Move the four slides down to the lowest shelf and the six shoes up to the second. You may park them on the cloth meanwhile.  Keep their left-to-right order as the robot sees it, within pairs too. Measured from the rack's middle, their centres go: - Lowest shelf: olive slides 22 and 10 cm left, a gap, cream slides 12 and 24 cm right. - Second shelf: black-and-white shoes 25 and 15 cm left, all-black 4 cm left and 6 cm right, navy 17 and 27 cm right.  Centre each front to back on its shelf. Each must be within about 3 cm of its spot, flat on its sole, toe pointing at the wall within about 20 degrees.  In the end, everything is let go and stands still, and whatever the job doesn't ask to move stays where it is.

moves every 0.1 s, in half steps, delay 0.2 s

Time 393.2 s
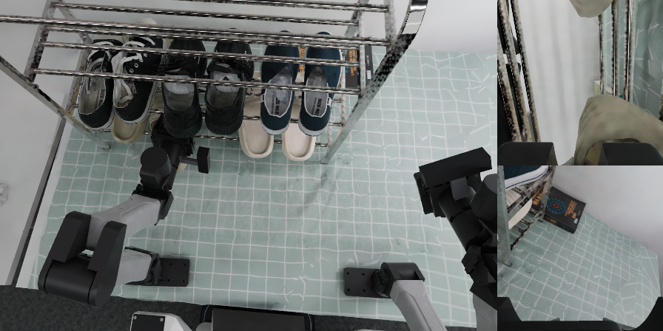C572 R594661294507559581588459523048 L446695348516518597491598483008

L512496507495508498493
L512496506496508497493
L513496505496508497493
L512496506496506497493
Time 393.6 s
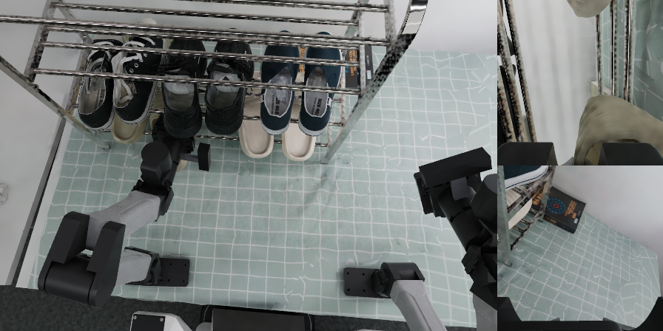C572 R594661294507559581588459523048 L447695349516521596491598481008

L512496506496506497493
L512496506496506497493
L512496506496506497493
L512496506496506497493
L512496506498506496493
L511496504498506496493
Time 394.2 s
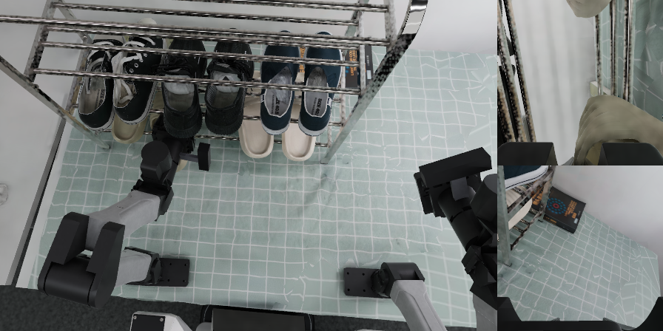C572 R594661294507559581588459523048 L447695349516522596491597480008

L510496502501506497493
L508496503
L507496501
L507496501
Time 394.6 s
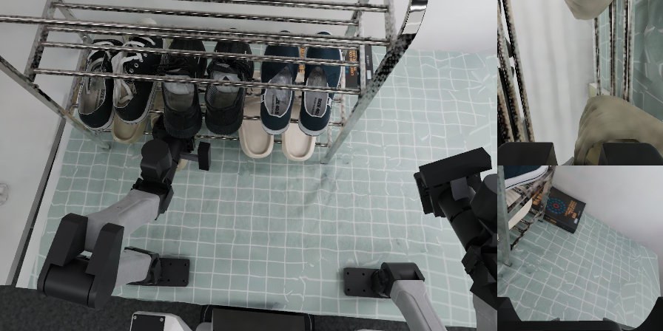C572 R594661294507559581588459523048 L447695349517523596491597479008

L507496501
L507494501
L507496501
L507496501
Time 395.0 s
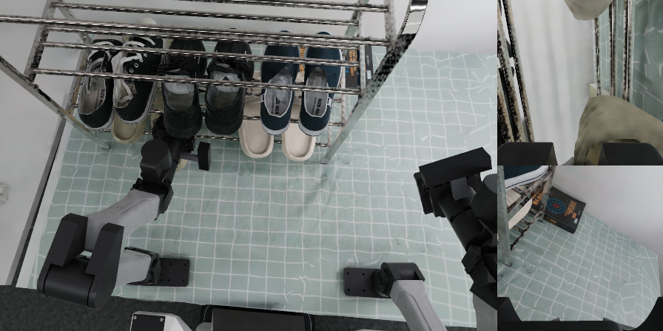C572 R594661294507559581588459523048 L447695349518523596491597479008

L505496502
L505496502
L505496502
L505496502
L505496502
L505496502
L505496502
L502492510504502498514
L501488517507502497511
L499488516506502499522
L495492513506498499508
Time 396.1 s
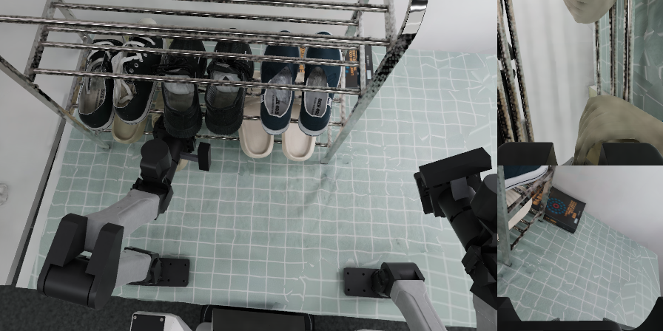C572 R594661294507559581588459523048 L448695350520522595491597479015

L495494509505498502506
L494496507505496502500
L494494507505496502500
L493494508505496502500
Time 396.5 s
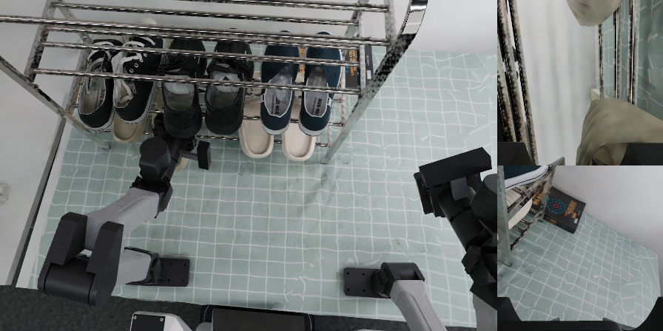C572 R594661294507559581588459523048 L448695351522522595492598480029

L493494508505496502500
L491510491499496503500
L488524475494496505500
L488538451487496506500
L491548429481496507500
L495558405473502508500
L498566393465506510500
L496576374457512512493
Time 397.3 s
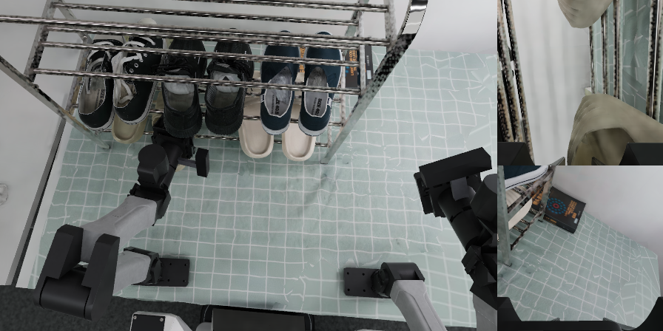C572 R594661294507559581588459523048 L448697345522525594491597476029

L494590361450514515493
L498580359450516515487
L500574363451518514490
L499564377456518514495
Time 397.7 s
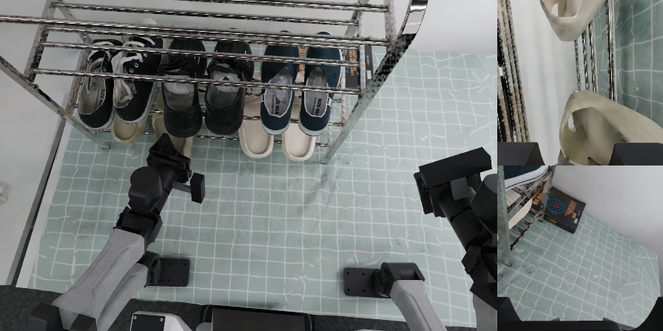C572 R594661294507559581588459523048 L448696328527533590489594469017

L500558387461518512500
L498570417468516513500
L496582444476514514500
L496580478483510515500
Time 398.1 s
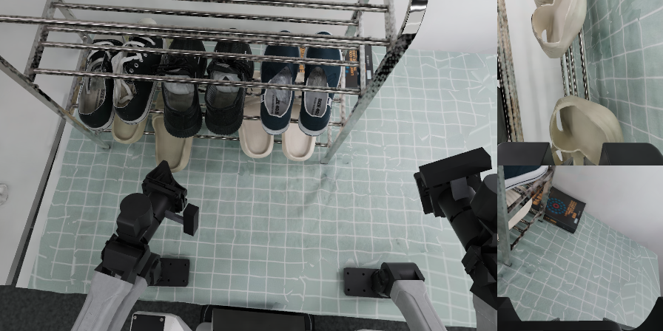C572 R594661294507559581588459523048 L449697311535540584485591462011

L498574501491508513500
L499552521496506511500
L500528538504504509500
L501498553510502506500
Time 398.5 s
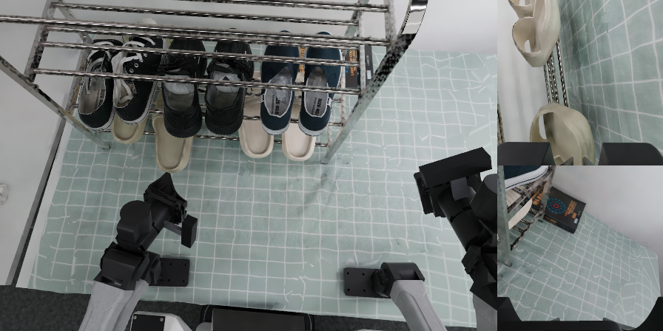C572 R594661294507559581588459523048 L449705307538547579482588456010

L502478561516502506500
L502464565520502506500
L502450570524502504500
L503446572526502503500
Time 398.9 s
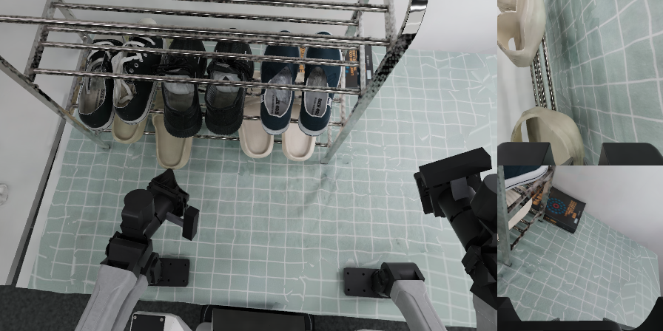C572 R594661294507559581588459523048 L449710312538552576481585451010

L501446572526500503500
L500458566520500506500
L499470558517500508500
L496492537508498507500
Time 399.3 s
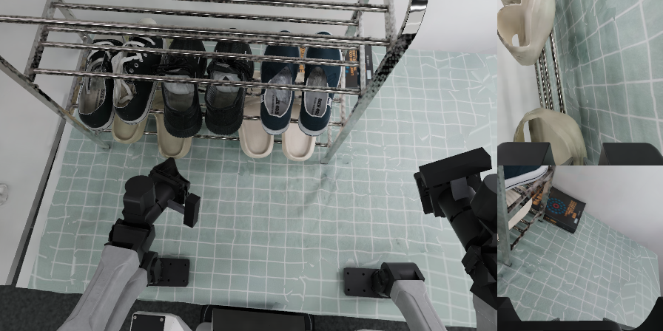C572 R594661294507559581588459523048 L450708320539550577481586453010

L492510517502496508500
L490514507499496507500
L490514502499496507500
L490514502499496507500
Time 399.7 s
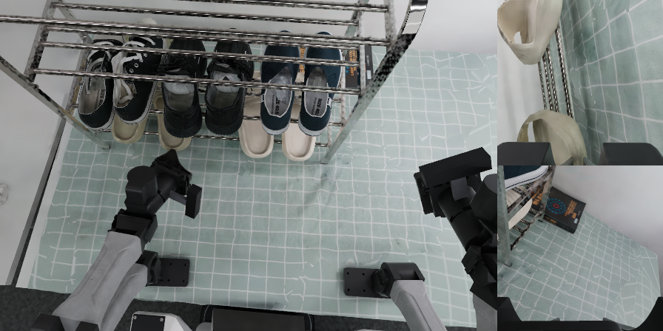C572 R594661294507559581588459523048 L450708324539550577481587454010

L489514501499496507500
L489514501499496507500
L489514501499496507500
L489514501499496507500
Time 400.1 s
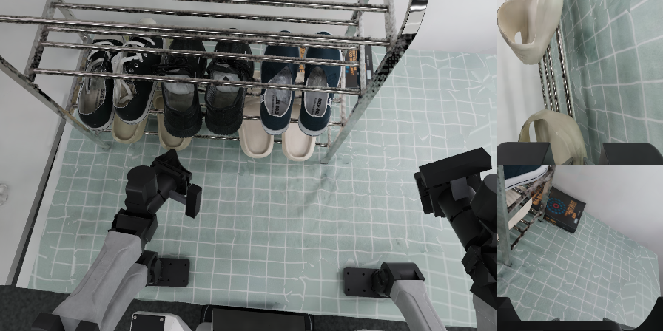C572 R594661294507559581588459523048 L450708324539550578481587454010

L489514501499496507500
L489514501499496507500
L490514498499498507500
L492514497496498506500
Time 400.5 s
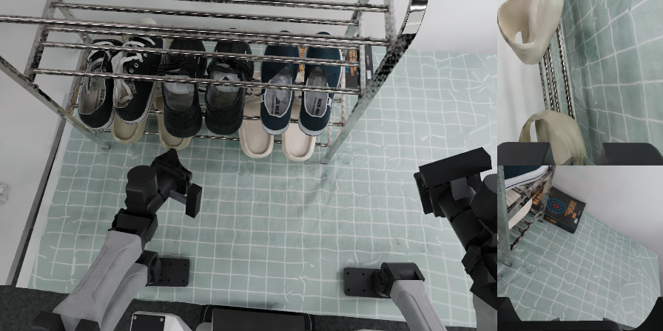C572 R594661294507559581588459523048 L450708325539549578481587454010

L491514495496498506500
L491514495496498506500
L491514495496498506500
L491514495496498506500
L491514495496498506500
L491514495495498504500
L491514495497496504500
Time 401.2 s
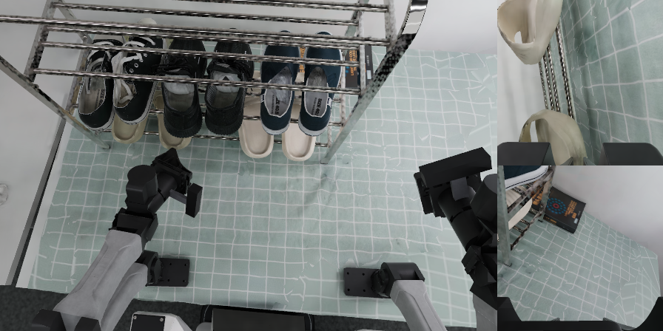C572 R594661294507559581588459523048 L450708325539550578480587455010

L493512494
L493514494
L493514494
L495514494
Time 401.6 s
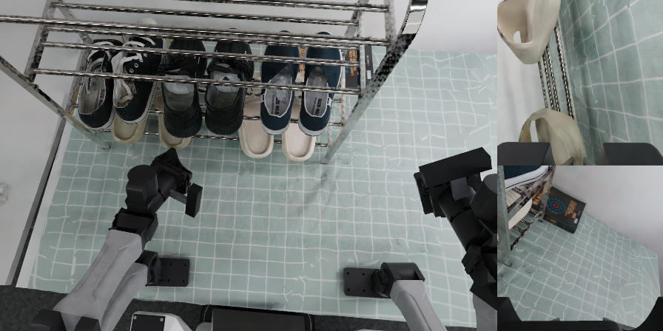C572 R594661294507559581588459523048 L450708325538550578479587455010

L496512495
L496512495
L496512495
L496512495
L496512495
L495518485492498502500
L494526474486498502500
L492516460482496504500
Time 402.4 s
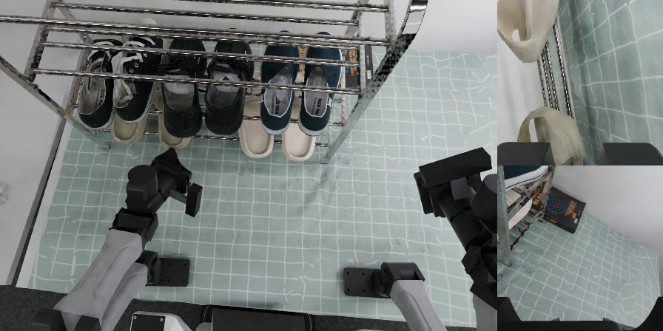C572 R594661294507559581588459523048 L450708325537550578479587454010

L492494451486496502500
L492462437489494501540
L494448426486494498540
L496420422486492498540
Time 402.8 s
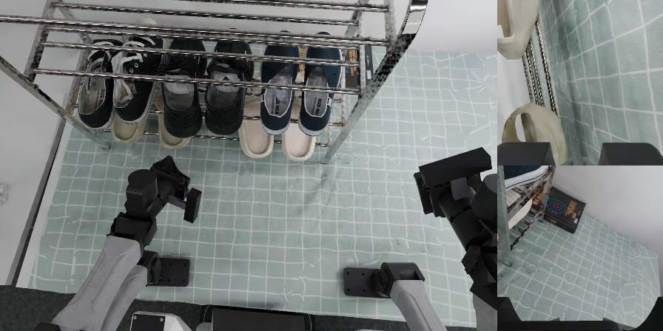C572 R594661294507559581588459523048 L447711319533556576478583448017

L496400422488490499529
L506388424490492498516
L506390429492494497500
L510414451496498495500
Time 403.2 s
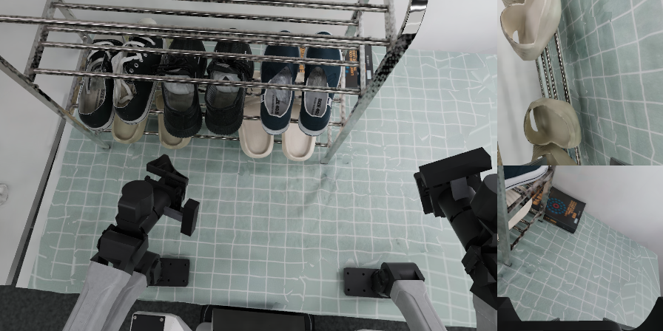C572 R594661294507559581588459523048 L448697310532557576478582447073

L512440470497502495500
L507470481
L503480488
L503478492
